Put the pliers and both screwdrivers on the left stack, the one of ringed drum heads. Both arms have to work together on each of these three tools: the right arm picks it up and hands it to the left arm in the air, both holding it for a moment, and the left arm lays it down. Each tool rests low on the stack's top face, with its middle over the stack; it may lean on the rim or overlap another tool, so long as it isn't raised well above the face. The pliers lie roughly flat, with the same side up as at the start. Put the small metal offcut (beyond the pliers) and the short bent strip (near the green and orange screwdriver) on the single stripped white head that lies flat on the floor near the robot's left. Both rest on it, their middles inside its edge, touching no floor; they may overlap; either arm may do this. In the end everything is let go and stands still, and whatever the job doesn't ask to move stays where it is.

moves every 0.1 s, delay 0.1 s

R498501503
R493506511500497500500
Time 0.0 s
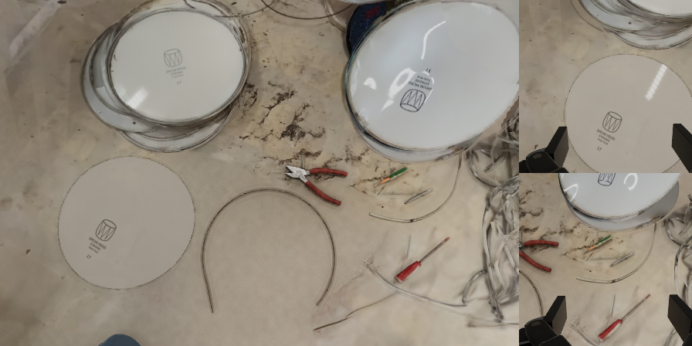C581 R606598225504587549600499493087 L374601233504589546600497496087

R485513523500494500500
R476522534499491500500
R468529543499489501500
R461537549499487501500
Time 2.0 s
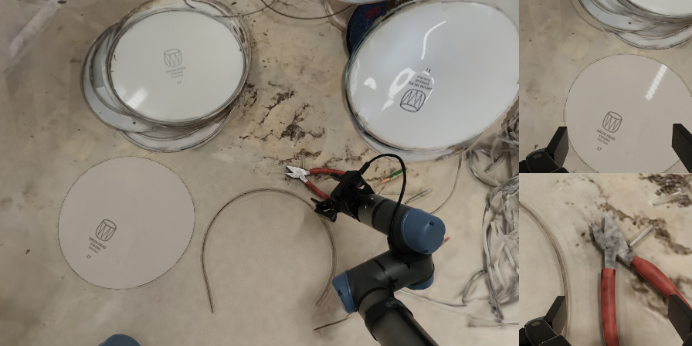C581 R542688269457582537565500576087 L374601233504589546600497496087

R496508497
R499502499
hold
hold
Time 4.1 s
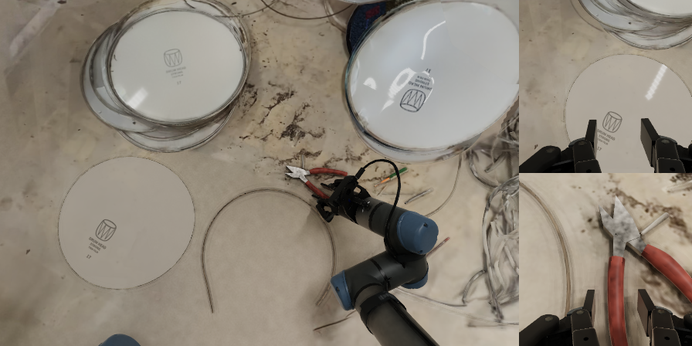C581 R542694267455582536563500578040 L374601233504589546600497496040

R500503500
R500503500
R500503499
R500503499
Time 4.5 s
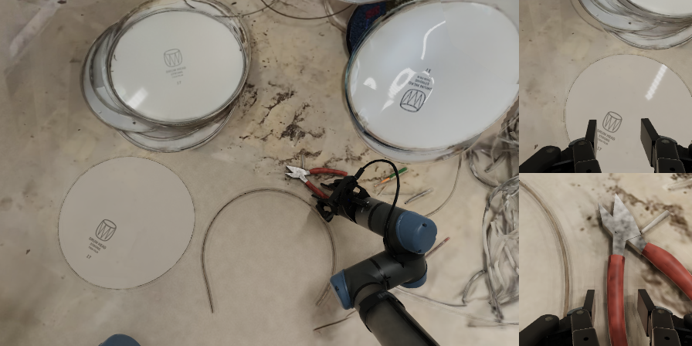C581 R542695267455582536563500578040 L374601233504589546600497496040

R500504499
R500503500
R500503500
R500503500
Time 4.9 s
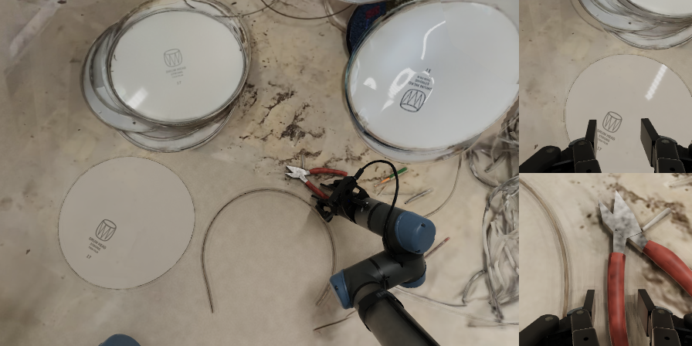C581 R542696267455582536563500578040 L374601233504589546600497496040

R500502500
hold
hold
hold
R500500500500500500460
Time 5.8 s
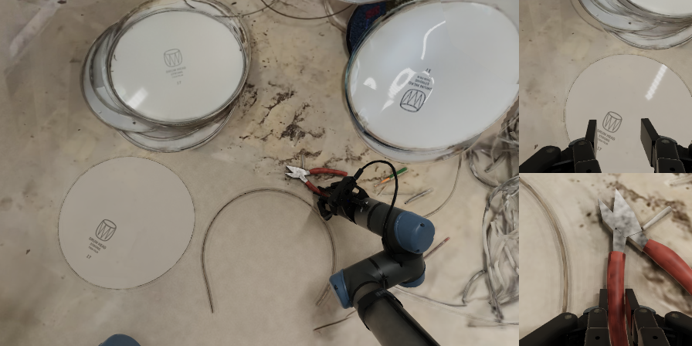C581 R542696267455582536563500578017 L374601233504589546600497496040

R500500500500500500483
R500484500500500500483
R500468500
R481454503500496500490
R463454506500491500490
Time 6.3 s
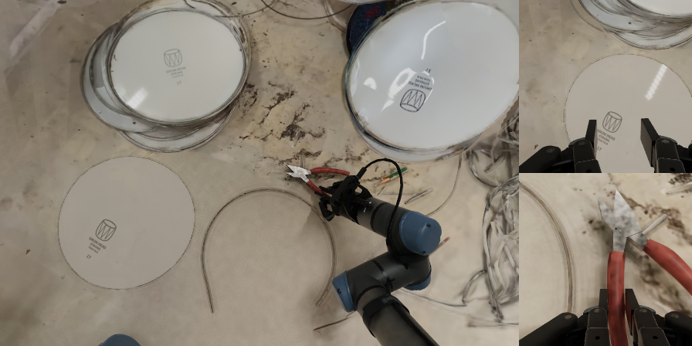C581 R542690267455582535563500578017 L374601233504589546600497496040

R449453507501487500490
R450454507501487500490
R450454507501487500490
R450454507500487501490
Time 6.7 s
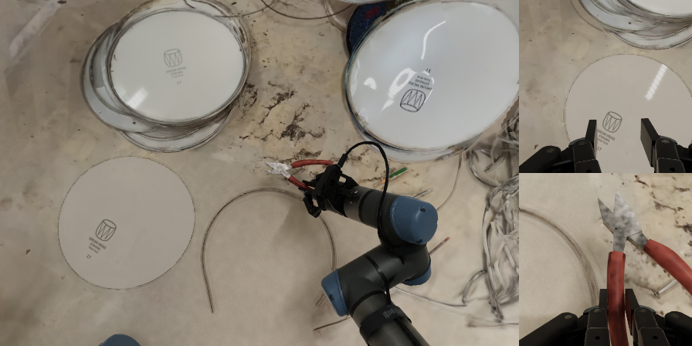C581 R525674269451582529551500586017 L374601233504589546600497496040

R450453507500486501490
R450453507500487501490
R468469505501492500490
R486486502501497500490
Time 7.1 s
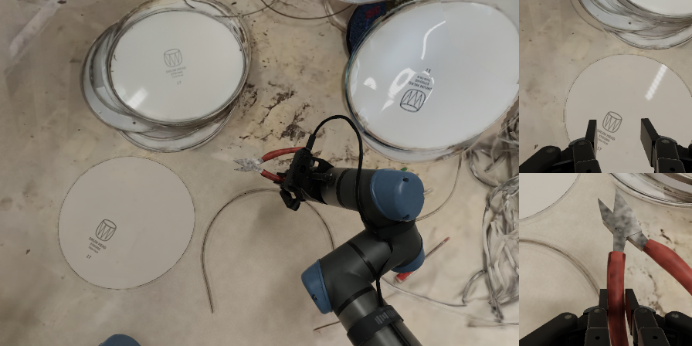C581 R508658272447582520536501593017 L374601233504589546600497496040

hold
hold
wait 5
L501500504500501500500
L506500516501506500500
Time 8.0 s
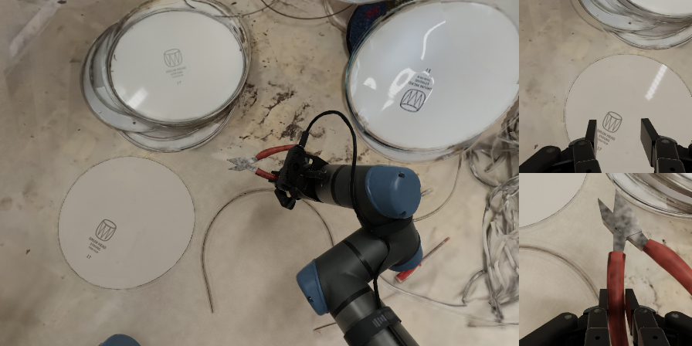C581 R506656272446582520535500594017 L374601233504589546600497496040

L515500534501512500500
L527502553502519500500
L541507568502523500500
L559514578503527499500
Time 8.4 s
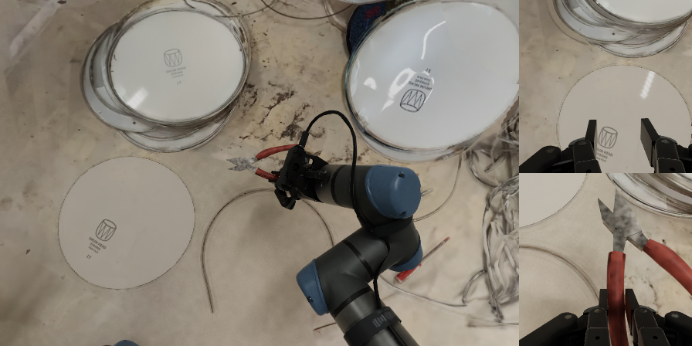C581 R506656272446582520535500594017 L381602247512588546598498480040

L581523584504530499500
L603532582504533499500
L623542574504534499500
L638550560503534498500
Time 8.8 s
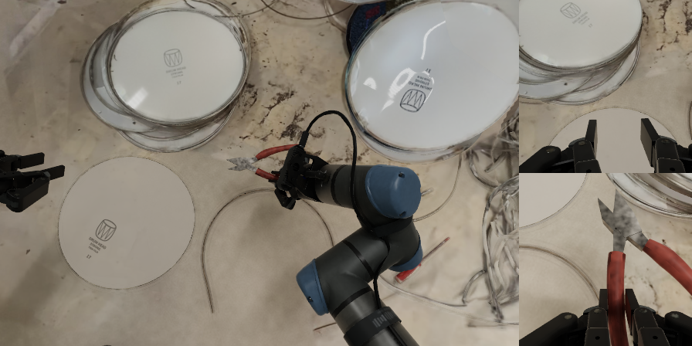C581 R506656272446582520535500594017 L412611276530585542583498444040

L592535533502521499500
L595538520501520499500
L607544511502521499500
L594540508501518498500
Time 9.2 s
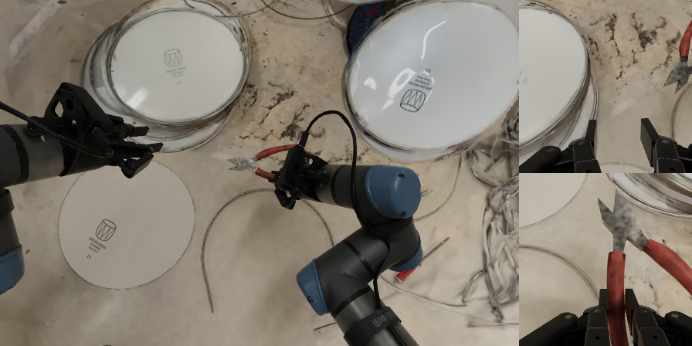C581 R506656272446582520535500594017 L452626289543584533562499421040

L582536498501515498500
L580536493501515499500
L594543488502518499500
L557527490501511499500
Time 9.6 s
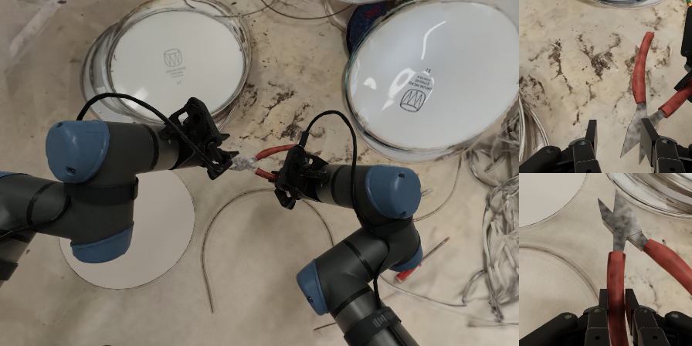C581 R506656272446582520535500594017 L486641288551583523542499409040

L524512495500504499500
L506503499
hold
hold
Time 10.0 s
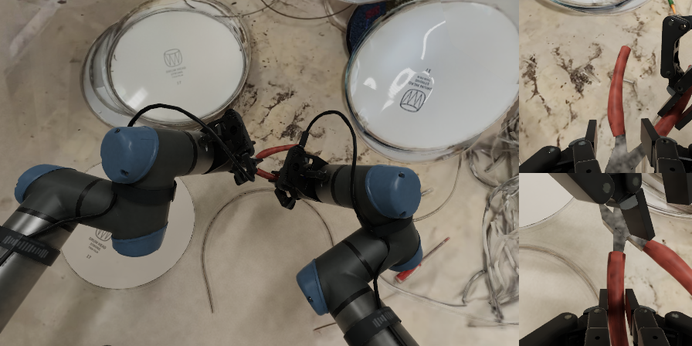C581 R506656272446582520535500594017 L496646286554582520536499407040

hold
L508511504
L522533509501502500500
L527542510
L517528506
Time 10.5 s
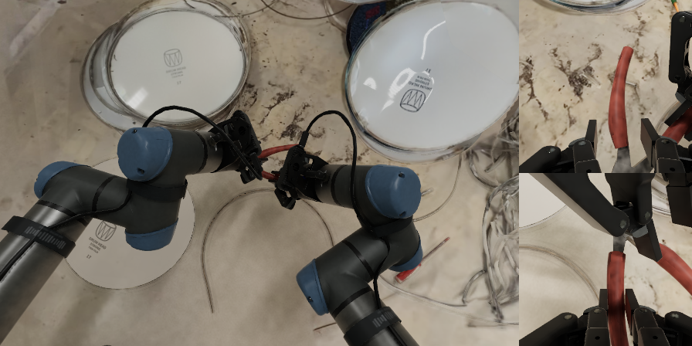C581 R506656272446582520535500594017 L501653287554582520535500406040

L505508502
hold
hold
hold
L500499500500500500460
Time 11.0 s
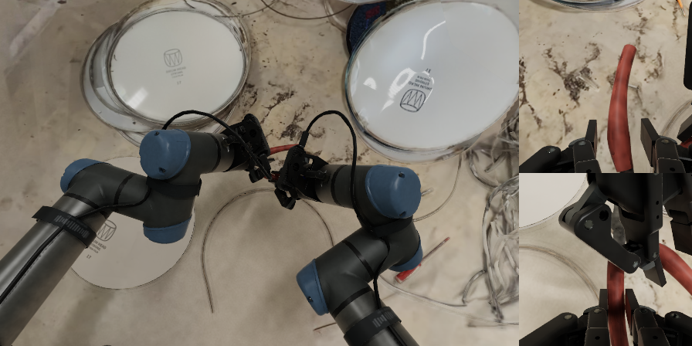C581 R506656272446582520535500594017 L503657288554582520535500406040

L500499500500500500460
L500500500499500500461
L500500500499500500478
L500500500500500500479
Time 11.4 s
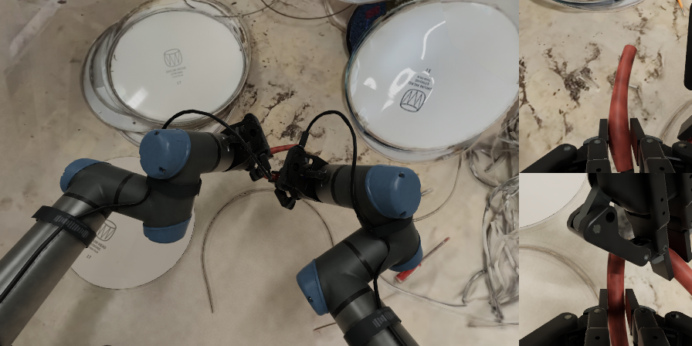C581 R506656272446582520535500594017 L503657288554582520535500406021

L500500500500500500479
hold
hold
hold
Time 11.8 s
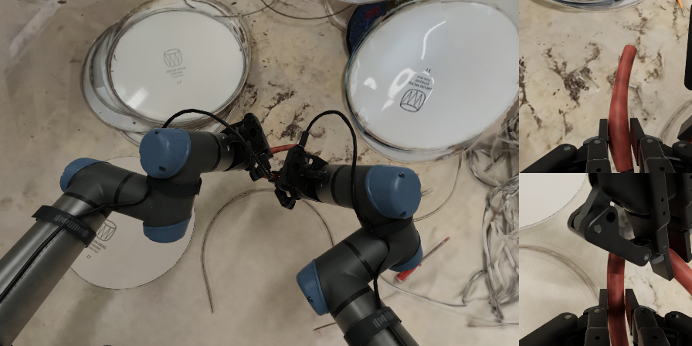C581 R506656272446582520535500594017 L503657288554582520535500406021

hold
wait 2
R500500500500500500521
R500500500500500500521
R511484496500500500521
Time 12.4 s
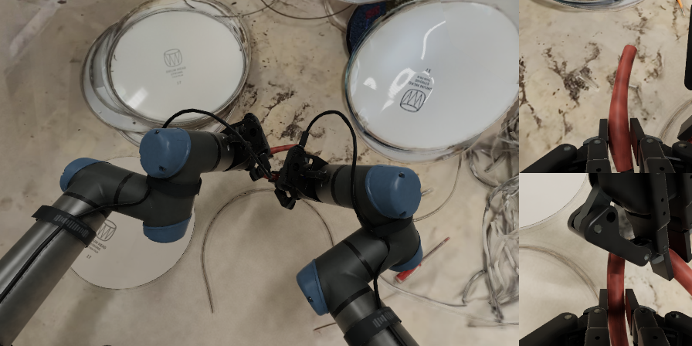C581 R506656272446582520535500594022 L503657288554582519535499406021

R522468492500500500512
R520471493
R509488498
hold
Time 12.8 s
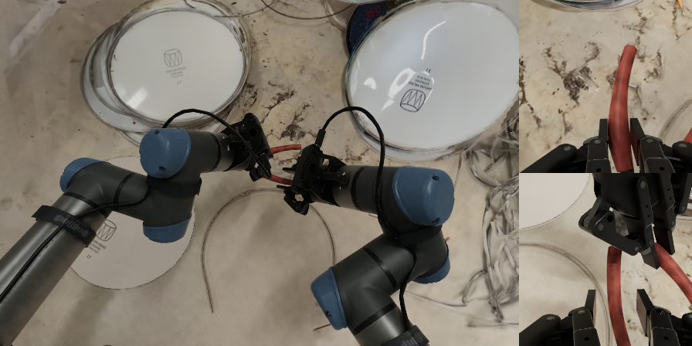C581 R511648270446582520535500594038 L503657288554582519535499406021

hold
R501502500
R501502500
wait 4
L498501506500498500490
L490503523499493501490
